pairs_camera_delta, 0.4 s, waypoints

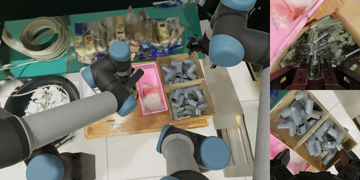R 257 -114 716, 1 38 93, 82 52 -23, 85. L -49 -32 916, 1 37 93, -63 73 -28, 13. Camera 933, -1 -37 -93

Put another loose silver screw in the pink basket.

L: position x=+0 y=+2 z=+4 rotation rx=+0.0 ry=-0.1 rz=+0.0 grip=-1
